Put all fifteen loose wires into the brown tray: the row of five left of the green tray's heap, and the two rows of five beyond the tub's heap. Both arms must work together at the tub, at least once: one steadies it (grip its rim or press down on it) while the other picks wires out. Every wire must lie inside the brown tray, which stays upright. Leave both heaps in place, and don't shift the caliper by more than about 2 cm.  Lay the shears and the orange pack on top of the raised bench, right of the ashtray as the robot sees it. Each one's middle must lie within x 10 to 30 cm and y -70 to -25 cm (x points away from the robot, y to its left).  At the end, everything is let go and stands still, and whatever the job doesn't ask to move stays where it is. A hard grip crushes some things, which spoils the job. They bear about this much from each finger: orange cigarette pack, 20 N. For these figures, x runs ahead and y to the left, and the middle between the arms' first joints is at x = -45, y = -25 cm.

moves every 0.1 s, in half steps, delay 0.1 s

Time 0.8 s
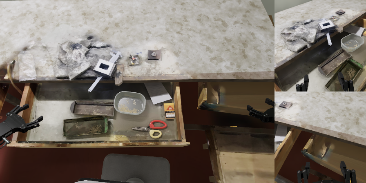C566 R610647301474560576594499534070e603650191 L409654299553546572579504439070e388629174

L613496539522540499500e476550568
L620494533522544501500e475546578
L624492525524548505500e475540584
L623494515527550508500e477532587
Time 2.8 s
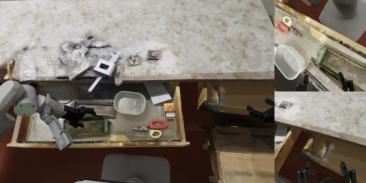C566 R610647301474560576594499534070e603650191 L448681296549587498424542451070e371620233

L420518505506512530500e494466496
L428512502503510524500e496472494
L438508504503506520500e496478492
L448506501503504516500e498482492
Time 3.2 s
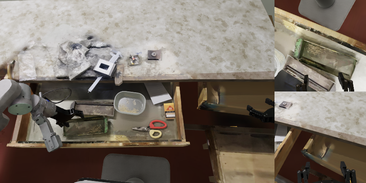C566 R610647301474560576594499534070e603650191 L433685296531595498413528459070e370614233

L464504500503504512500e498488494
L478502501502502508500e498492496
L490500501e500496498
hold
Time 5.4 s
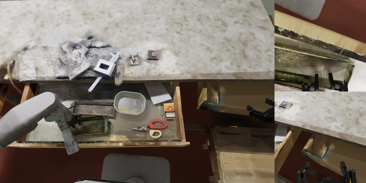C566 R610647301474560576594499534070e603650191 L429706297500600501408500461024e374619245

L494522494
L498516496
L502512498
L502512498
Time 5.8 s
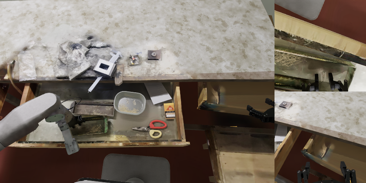C566 R610647301474560576594499534070e603650191 L428710297500600500408500461024e374620245

L500508498e500488506
L500506498e500488506
L498506496
L500506496
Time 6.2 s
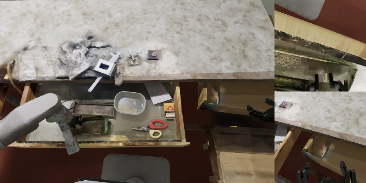C566 R610647301474560576594499534070e603650191 L428710297500600500408500461023e374619246

L500506496
L500506496
L500506496
L500506496
L500506496
L500506496
L500506496
L500506496
L500506496
L500504496500500500495
L500504496500500500495
L500504496498500498491
L500506496498500498494
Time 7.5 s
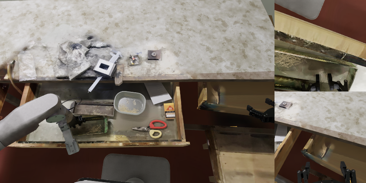C566 R610647301474560576594499534070e603650191 L428710297500600501408500461018e374619246

L498506496498500500492
L500506496500500500495
L500506498500500500495e500490506
L500504498e500490506
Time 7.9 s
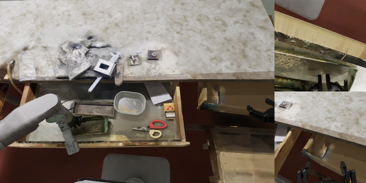C566 R610647301474560576594499534070e603650191 L428711297500600501408500461010e374618246

L500504496
L500504496
L500504496
L500500496
L500494496
L500472496
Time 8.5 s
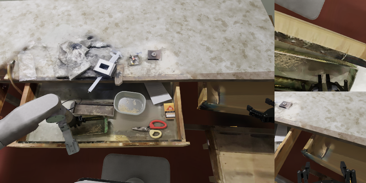C566 R610647301474560576594499534070e603650191 L428711297500600500408500461010e374617247

L500450502
L500444508
L500450508
L500470506
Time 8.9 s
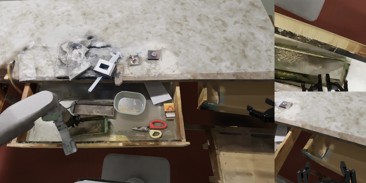C566 R610647301474560576594499534070e603650191 L428703296500600499408500461010e373615245

L500488506e500486504
L500496504e500488504
L500496504
L500496504
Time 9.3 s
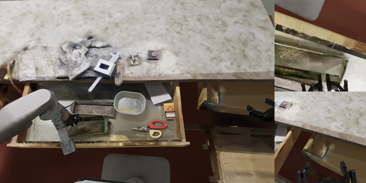C566 R610647301474560576594499534070e603650191 L428701297500600500408500461010e373613245

hold
hold
hold
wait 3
L515502523500502500500
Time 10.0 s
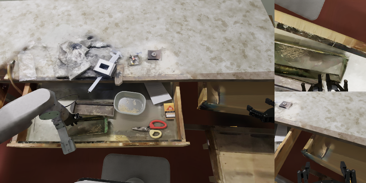C566 R610647301474560576594499534070e603650191 L428700297500600500408500461010e373613246

L529502546500506500500
L542502568500510500500
L547502581500510500500
L545510576502506500500e547494575
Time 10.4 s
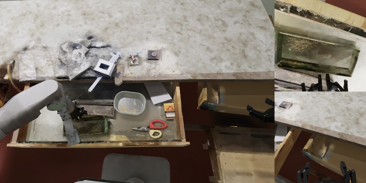C566 R610647301474560576594499534070e603650191 L434701306500600499406500465010e378615255

L540518564e544488564
L520528541
L513534523
L504534506
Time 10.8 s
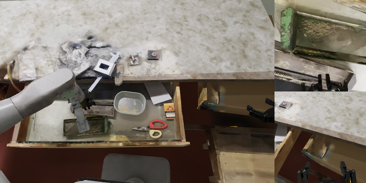C566 R610647301474560576594499534070e603650191 L440705318500600501406500467010e385615266

L502528498e511490513
L502516498498502500508e507486512
L498504502500502500508
L502500504500500500506
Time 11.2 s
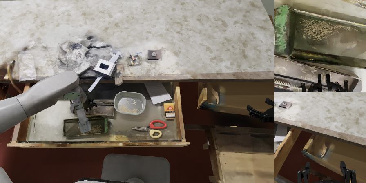C566 R610647301474560576594499534070e603650191 L440710318500600500405500467013e387614268

L500500500
hold
hold
hold
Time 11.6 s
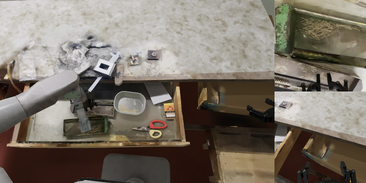C566 R610647301474560576594499534070e602650191 L440710318500600500405500467016e387614268

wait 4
R468512506494504500460 L504474502
R434526510488508503460 L506448502
R399534516484508505470 L531428512502502498506
R387538519482510505490e568400464 L553422517502504498506e521454525
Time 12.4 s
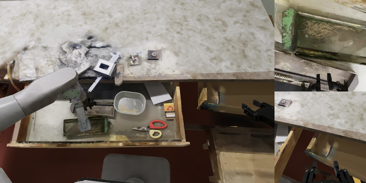C566 R602650303476563574596502529036e603650191 L442703317500600498405499467017e388612269

R374560511472514502500e582390489 L587448523504508498500e551456551
R352578509462518502500e582402531 L602476528504512502500
R328592506456520505500e595388575 L616494525502516502500
R310604501450522505500e611344620 L620498527500516500500
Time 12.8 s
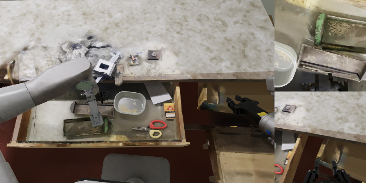C566 R588651309477564574597506525030e610642191 L459695322500600500404500473022e398606277

R301616492442526503500e600358670 L624500525500516498500e607482556
R308632479434534502500e556432705 L624502525500516500500e613478547
R324640468428538496500e505498724 L594500525502514502500
R336636466427536490500e474510738 L575500518502510500500
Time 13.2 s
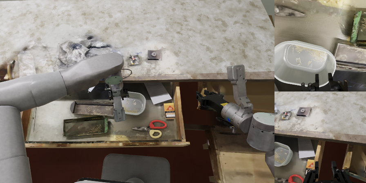C566 R562658316473568569596517520030e617634207 L482695326500600500401500484022e418604288

R332624468431530488500e463474755 L541502510e547480509
R326606478439522488500e449438763 L518500501e528468504
R341598487447520483500e432426746 L494498506
R360594496455518481500e415430721 L496498504
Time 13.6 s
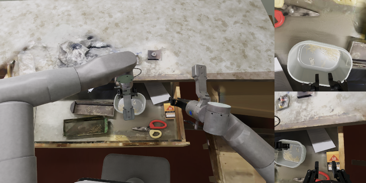C566 R538673315477583551596527501030e613635234 L490695328500600500401500487022e427601290

R380586505465516482500e404450680
R401570518477512487500e403478628 Le514472499
R427542520488506497500 Le516468499
R449532511492506502500 L494496506
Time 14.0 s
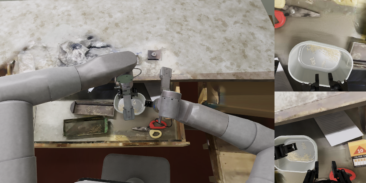C566 R517689315487594533597519485030e599630262 L490695328501600500401501487022e428598290

R472520504496504500500
R490510499e490496509
hold
hold
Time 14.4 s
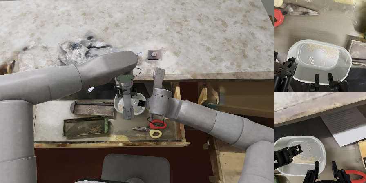C566 R512693316487594530597518483030e593631266 L490695328500600500401500487022e429597290

hold
hold
hold
hold
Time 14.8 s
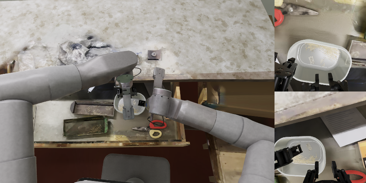C566 R512693316488594531597518483030e593631266 L490695328500600500401500487022e429596290

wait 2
R498508502 L500510500
R494518504498498502500 L500518498
R490528507 L498526496498498500500
R490534505498496500500 L498530498
R490532503 L498532500500496502500e516504503
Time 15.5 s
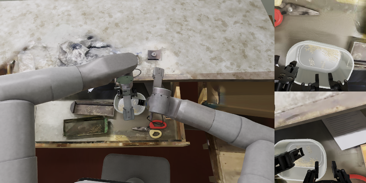C566 R511696318486594530597519483030e593631266 L490698328501600500401501486022e430598290

R492526500e492496506 L498534498e518502503
R496514498500498500495e496492506 L498526498
R498502502502498498495 L498520500500498500500
R500498502502500500492 L498512498
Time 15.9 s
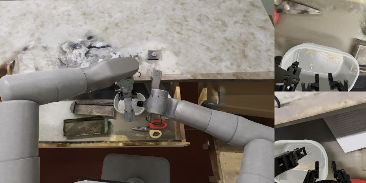C566 R510700318486594530597519485028e591632267 L490703328500600500401500485022e432599291

R498498500500500500492 L498506500
R498500498500500500492
R498500498500498500492
R498500498500498500492
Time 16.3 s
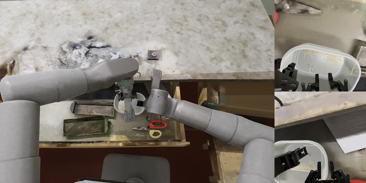C566 R510700318486594530597519485018e591631267 L490704328501600500401501484022e432599291

R498500498500500500492
R500500500500500500494
R500500500500500500495
R500500500500500500495
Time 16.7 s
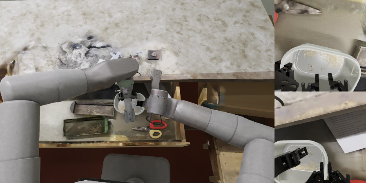C566 R510700318486594530597519485007e591631267 L490705328500600500401500484022e432600291

R500500500500500500495
hold
hold
hold
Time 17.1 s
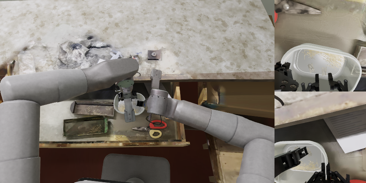C566 R510700318486594530597519485002e591631267 L490705328500600500401500484022e432600291

R500500500500500500506 L496516498500496500500
L494532498500492500500
L494530496
L498518498
L500512500
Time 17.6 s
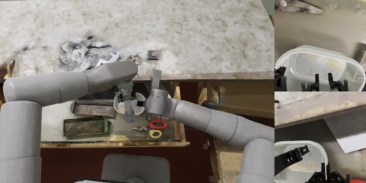C566 R510700318486594530597519485002e591631267 L489709328500600500402500481022e432602291

L500510500
L500506498
hold
hold
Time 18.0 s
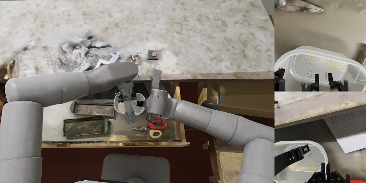C566 R510700318486594530597519485002e591631267 L489710328500600500402500481022e433603291

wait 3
L500504498500500500491
L500504498500500500491
L500506498500500500489
L500506498500500500494
L500504498500500500495
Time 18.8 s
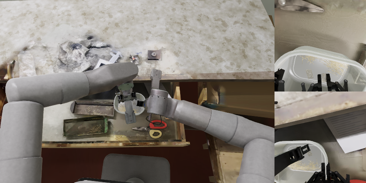C566 R510700318486594530597519485002e591631267 L489711328501600500402501480011e433603291

hold
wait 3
L500498498
L500492498
L498474498
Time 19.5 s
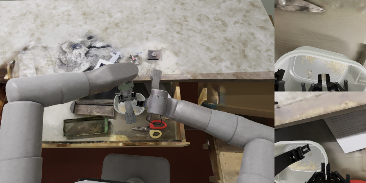C566 R510700318486594530597519485002e591631267 L489711327501600500402501481010e433603291

L498456502
L500438508
L502428508
L502436508
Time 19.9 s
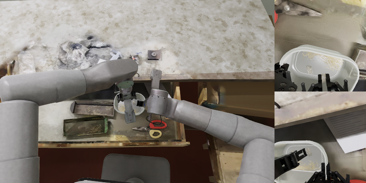C566 R510700318486594530597519485002e591631267 L489703326500600499402500481010e431599290

L502448508
L500470506
L500484506e504484498
L500492504e506488500
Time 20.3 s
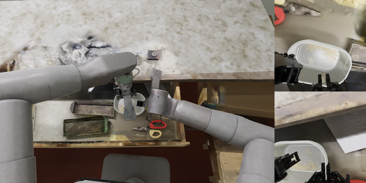C566 R510700318486594530597519485002e591631267 L489696327500600500402500480010e429594290

L500494504
L500496504
L500496504
L500496502
L500496502
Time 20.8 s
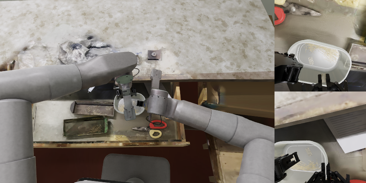C566 R510700318486594530597519485002e591631267 L489695327500600500402500481010e430593290

hold
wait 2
L467500492
L435500484
L399502478
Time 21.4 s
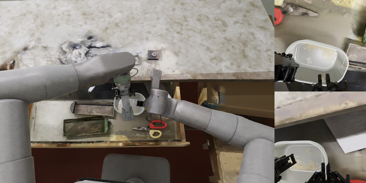C566 R510700318486594530597519485002e591631267 L485695326501600500402501481010e426592288

L386502471
L380504469
L384504469
L404524474e420524461
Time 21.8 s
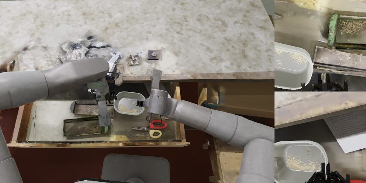C566 R510700318486594530597519485002e591631267 L463695321500600501402501481010e409590282

L427542478e438542472
L457558479
L475562485
L487550491
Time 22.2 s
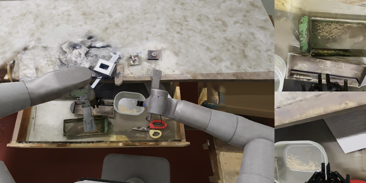C566 R510700318486594530597519485002e591631267 L451703318501600501402501481010e398595277

L492538494e496538502
L498520498498502502508e496528500
L500510496498500500508
L502502498500500500506
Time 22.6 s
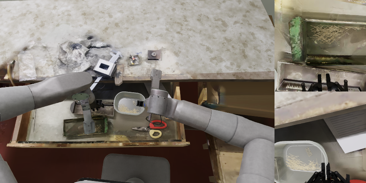C566 R510700318486594530597519485002e591631267 L449709317500600500402500481013e397600277

L500502500
hold
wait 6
L504476500
L506452500
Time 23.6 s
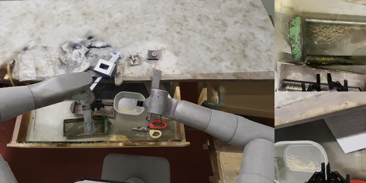C566 R510700318486594530597519485002e591631267 L449709317500600500402500481016e397599277

L529430508500500500522
L547424511500500500522
L579446517502500498515
L597472520
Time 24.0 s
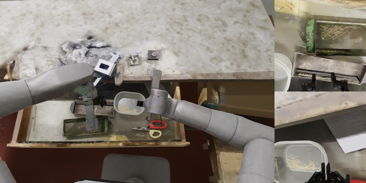C566 R510700318486594530597519485002e591631267 L456697318500600499402500480037e400595278

L609492520502498500500
L613500517
L615504515
L613504517500498500500e608502532
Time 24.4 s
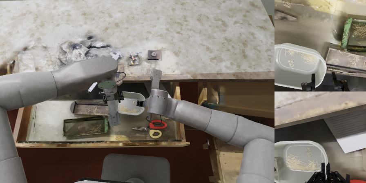C566 R510700318486594530597519485002e591631267 L477695322501600500402501479038e415595286

L591520513e595504522
L565534514
L534540506
L520538501
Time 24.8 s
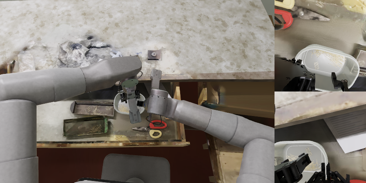C566 R510700318486594530597519485002e591631267 L494699325501600500402501478038e431597290

L506524502
L502510500
hold
hold
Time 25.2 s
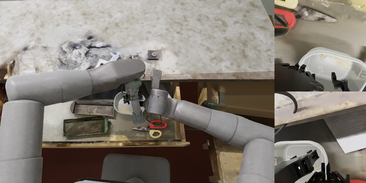C566 R510700318486594530597519485002e591631267 L496702325501600500403501478038e435600291

hold
L498514498
L500526498
L500532498
L500532498
L500524498
